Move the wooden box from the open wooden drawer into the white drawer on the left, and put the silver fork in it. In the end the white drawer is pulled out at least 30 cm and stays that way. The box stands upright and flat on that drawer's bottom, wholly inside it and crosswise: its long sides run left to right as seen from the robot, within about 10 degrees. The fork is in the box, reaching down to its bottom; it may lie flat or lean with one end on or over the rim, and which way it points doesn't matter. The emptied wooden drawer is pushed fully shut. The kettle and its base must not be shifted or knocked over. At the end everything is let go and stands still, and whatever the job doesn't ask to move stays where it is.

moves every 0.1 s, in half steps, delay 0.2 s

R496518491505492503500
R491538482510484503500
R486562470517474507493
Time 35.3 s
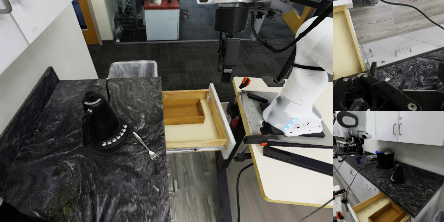C547 R539575348503595470485471405088e655488375

R481580463523468508493
R484576467521470507494
R482578466521468507500
R479580467522466509500
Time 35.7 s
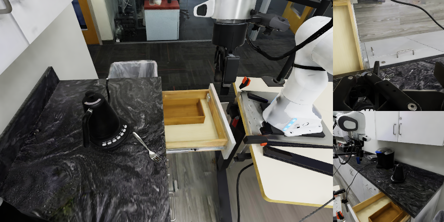C547 R538583344504597477495478403080e651487374

R478570473520468508500
R478574468520468508491
R477576466522466509491
R478568468519468507493
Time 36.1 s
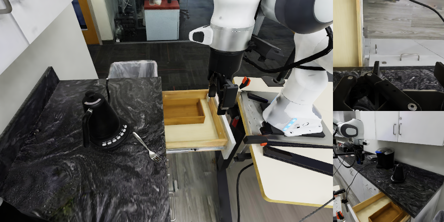C547 R536594339503599488510488401080e643484372

R480574465519466507496
R477578463520466508500
R479570467519470507500
R479574462519470507496
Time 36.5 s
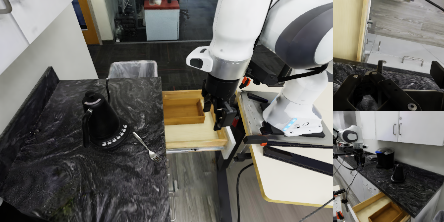C547 R534605334500600499526499404069e633483369

R476578460520470508500
R474568464519474507500
R471572460519474507495
R464574456519472507495
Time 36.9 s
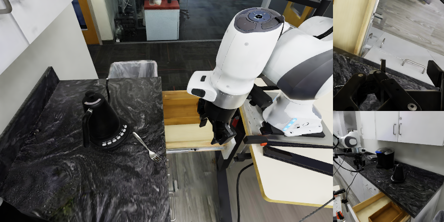C547 R533616329496599509542510410063e622483366

R465566459515476506500
R465572455515474506500
R464578452517472507500
R465570455514476507500
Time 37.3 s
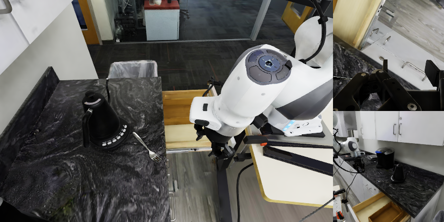C547 R531626324490598519555522419057e609484363

R468576449515474506491
R468580445517472507491
R470570450517476507493
R468576454519476507500
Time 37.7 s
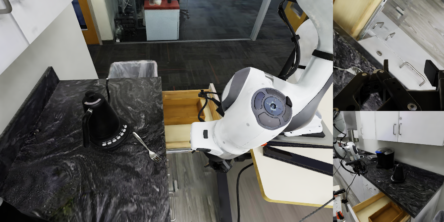C547 R528637319483595525565530431052e594489360

R465578455522474509500
R464570461522476509500
R465574459522474509491
R462578455524472510491
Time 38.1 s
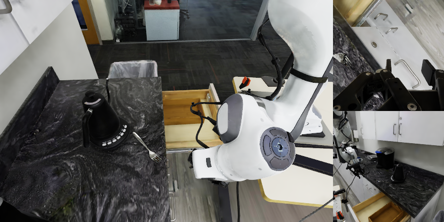C547 R526647313476592530574537444048e582496355

R462570460521474511493
R463576458521474511496
R462580455523472512500
R462570460520474513500
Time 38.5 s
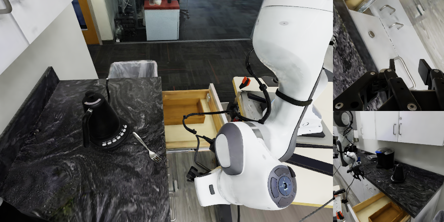C547 R524658308469588535580544460039e573505347

R462576455520472513500
R462576455520472513500
R462570460520474513500
R466564462519476512492
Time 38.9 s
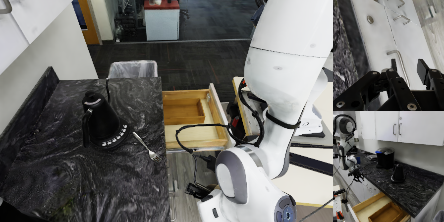C547 R522669302460583538583550476035e568515339

R467554465517478511492
R467544469515480510494
R468536474513484509500
R471528478511486508500
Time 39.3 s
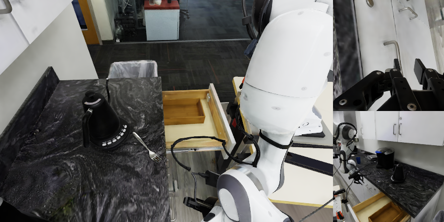C547 R520678298453579540583555490027e565525331

R474516484508488506500
R475512487508490506500
R477510488508490506500
R477510488510490507500
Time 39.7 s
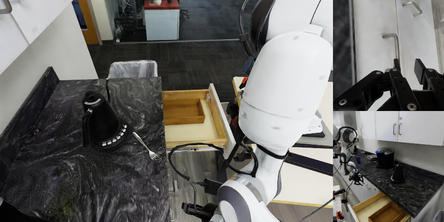C547 R519683295450577540583556496027e564531328

R479514484510488507500
R479514484508488506500
R480510487508490506500
R480504492506494505500
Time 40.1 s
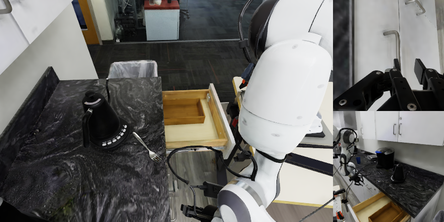C547 R518685294448575540582557500027e564533326

R481500493504494505500
R483496493504496505500
R482496495504496505500
R484496496504496505500
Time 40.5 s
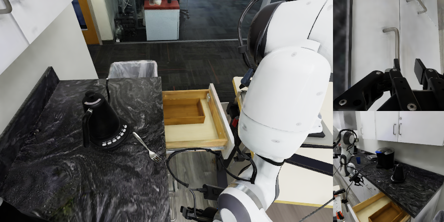C547 R518686294447575540582557502027e564535325

R487498495503496504500
R493498496
R496500498
hold
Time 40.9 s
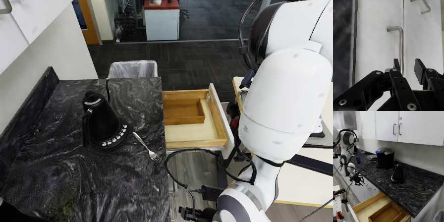C547 R516686293445573540581559504027e565535324

hold
hold
R491512509
R481526515
R474538520
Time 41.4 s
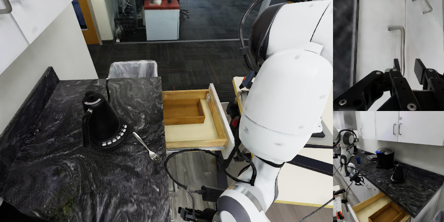C547 R515686293444573540580559505027e565535324

R470548523
R469554520
R470556518496502495500
R476550512494502495500
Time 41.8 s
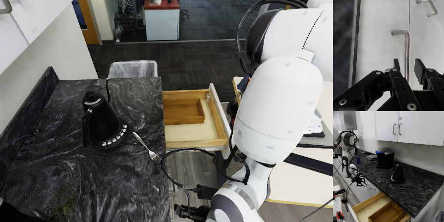C547 R511690297443571541580560507027e564539324

R480544508494502495500
R489530503494502495500
R496520498494502495500
R500514496494502495487
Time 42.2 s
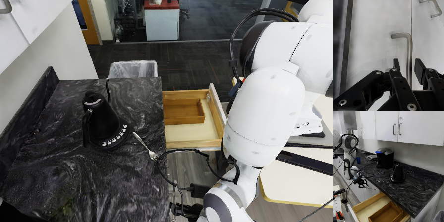C547 R507695300443570542579560507027e562544324

R503510495494500495487
R503510495494500495476
R502508496494500495486
R501506498494502495487
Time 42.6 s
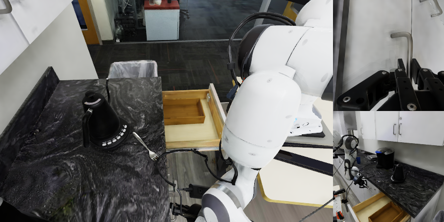C547 R507697300443570542579560507014e561545324

R498504499495502497492
R523502499497502494492
R547502500496502491492
R578500502495502488492
R607500502497502485492
R615500504497502485492
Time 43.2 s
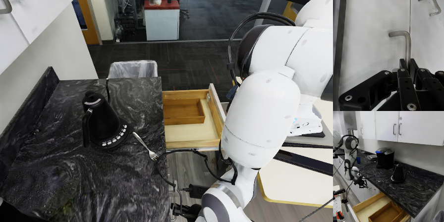C547 R507697299443571542580560507009e561545324

R633498504496502482492
R645496504496502482492
R631496503498504483492
R631496503498504483492
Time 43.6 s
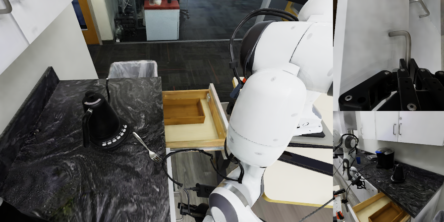C547 R516697300446573541582557507009e562543323

R630494502497504485492
R613494500498504487492
R599494500498504487492
R578494498497504489492
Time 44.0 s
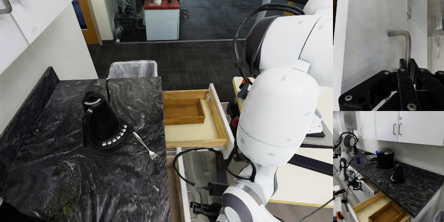C547 R529697301450576541585553507009e564540323

R558494497497502492492
R547494497497502494515
R540494496496502495515
R546472486496504495515
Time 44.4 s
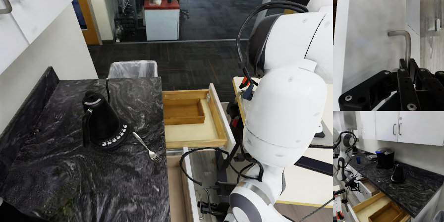C547 R535697301452577542586550507009e565539322

R542446479497504496506
R534420477491516495500
R528400481484526492500
R515392492479536489492
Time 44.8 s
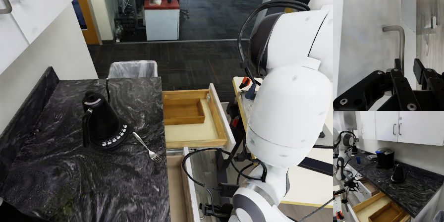C547 R538696298454579540587549505024e566537323

R503392508475542487492
R495398518473544486489
R497404523474544484495
R496418521476544490493
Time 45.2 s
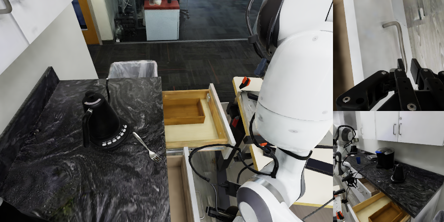C547 R540684293464585538588544485016e567526328

R493432517477546492500
R485452515480548499500
R478470511480550503500
R473482508483552507500
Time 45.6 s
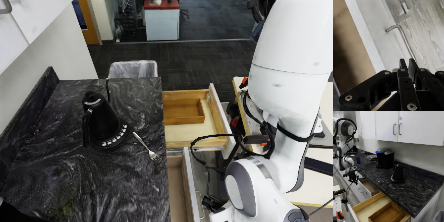C547 R537673293476591533584536460009e567518337

R469488507482554509500
R461492505482554509500
R456492502483556511500
R453492503483556511495
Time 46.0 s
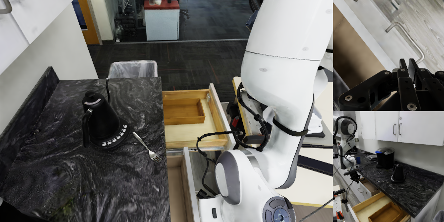C547 R533671293482594529571533438009e566516341

R453494500483556511495
R454496498482556509495
R454496498482556509500
R454498498484554510500
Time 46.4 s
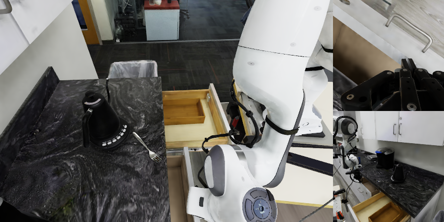C547 R526671293483595525551530419004e565516342

R458502498485550508500
R467504499488540505497
R473506500489534503497
R478508500491532504498
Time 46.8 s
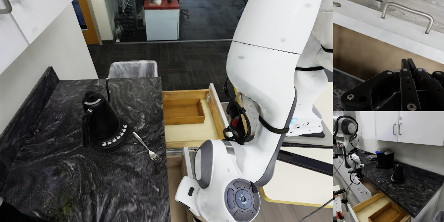C547 R520670292484597521529525408003e564516343

R478508500491530504500
R479508501492526503500
R479508501492526503500
R479508501492526503500
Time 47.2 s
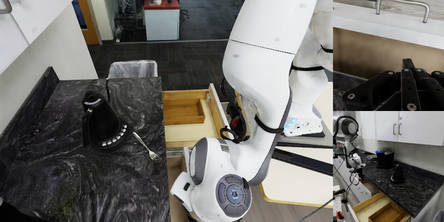C547 R516670292484597518516521403001e564517343

R486508502495520502500
R492508503497514501500
R496508503498510499500
R496506503499508497500
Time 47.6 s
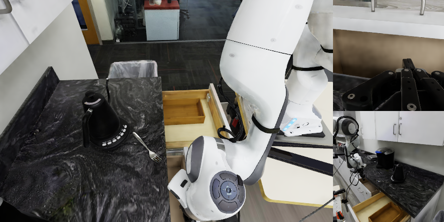C547 R514670292484597516507518402001e563517344

R496506503501508498500
R496506503501506498500
R495506504
R497504505
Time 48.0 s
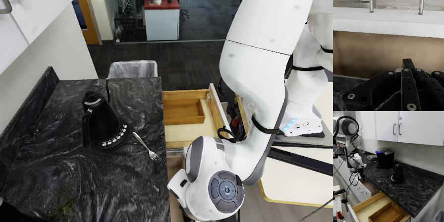C547 R514670291485597516505517402001e563517344

R498502504
hold
hold
R500498504
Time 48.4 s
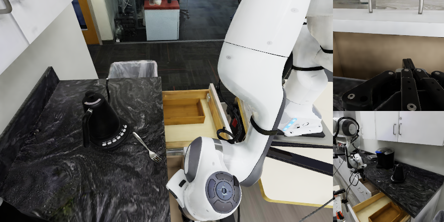C547 R514671292485598516504517402001e563518343

hold
hold
hold
hold
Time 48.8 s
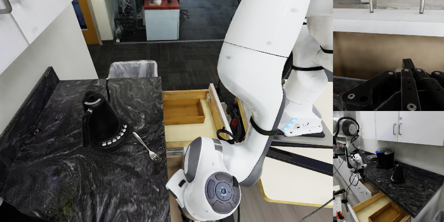C547 R513671292485597517504518402001e562518343

R503522499
R504546500
R505574498
R504596497
R511588492497498501500
R520572488496498498500
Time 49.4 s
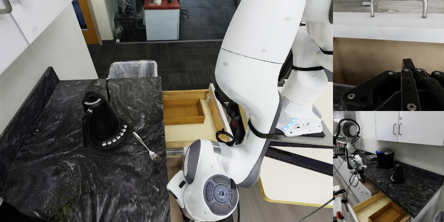C547 R515676293487597518503519402001e561521342

R524544488495498497500
R526520489495498497500
R548508491495498493500
R578504493496498487500
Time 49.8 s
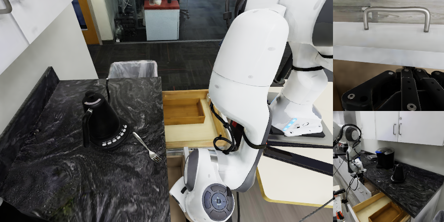C547 R518686294490598519503519402001e558528339

R581504495496498487500
R606504499494498481500
R621500502494498477500
R625498507495498475500
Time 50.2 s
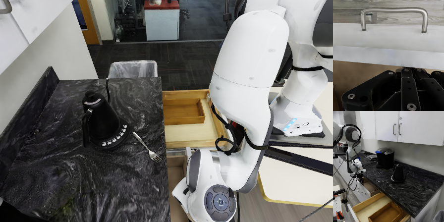C547 R522686293492598519503519402001e558528339

R630494510493496474500
R631490512495496475500
R627488512494496477500
R627486512495498475500
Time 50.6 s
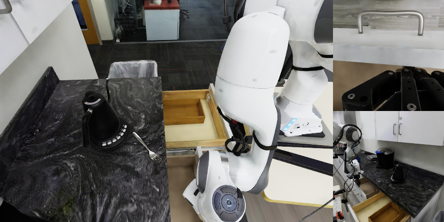C547 R535688293502598518505518402001e558528340

R629486513495498475500
R616486511494498477500
R607484511494498481500
R596484510494498486500
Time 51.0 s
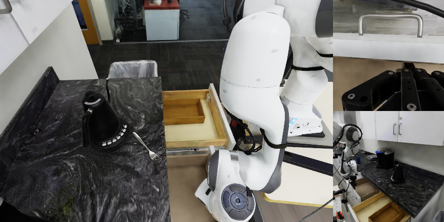C547 R550688294512598518506517402001e558527341

R577484509495498488500
R568484508494498490500
R559484508495498493500
R546484506494498495500
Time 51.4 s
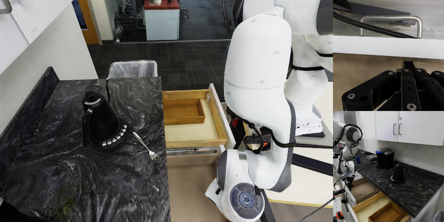C547 R561688294519597518508517402001e558526342

R544484507494498495500
R542484506496498495500
R542482506496498495500
R541482508495498497500
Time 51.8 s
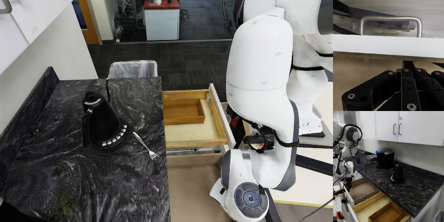C547 R565688295521596518508516402001e558526342

R542484506
R544484507495500497500
R541484508
R537484508
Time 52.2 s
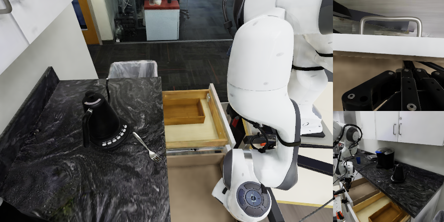C547 R567688295522596517509515402001e558526342

R532484508
R529482506
R529484506
R528484508
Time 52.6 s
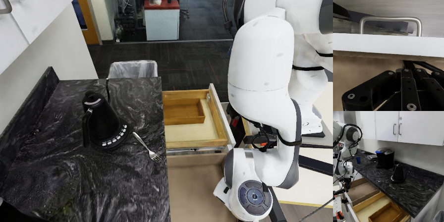C547 R569688295523596516509515401001e558526342

R528488508
R528494508
R529498506
R529502506
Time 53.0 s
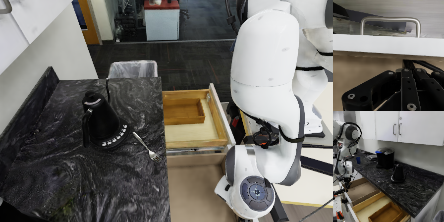C547 R569686295521597515509513401001e559524342

R529504506
R529504506
R501494512
R471484516
R456480520
R430458538
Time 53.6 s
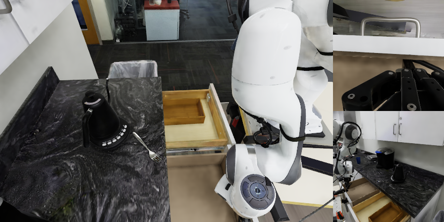C547 R569685295522597514508513401001e560523343

R405438552
R389426562
R382422569
R391432579500496504514
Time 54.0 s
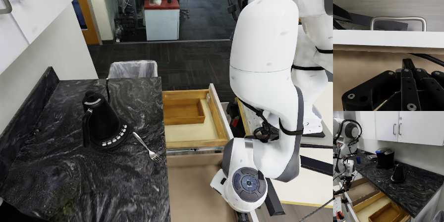C547 R565681299525596515508513401001e560519348

R405446583500496504505
R413456585500496504500
R421468590497496505500
R424476593497496505507
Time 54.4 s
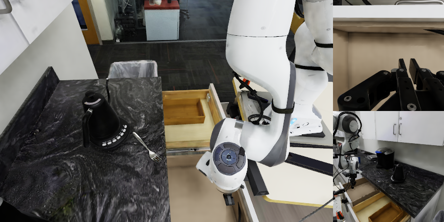C547 R554672310524596514507513401009e563511358

R424482598495496506506
R421488599494496508511
R421492599493496510506
R421494599492496511506
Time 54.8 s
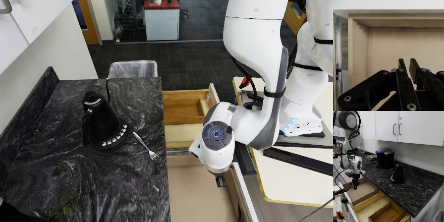C547 R550670323524596514507512401012e565507365

R423494600492496511507
R423496604494494511505
R424496607494494511505
R424498607494494511505
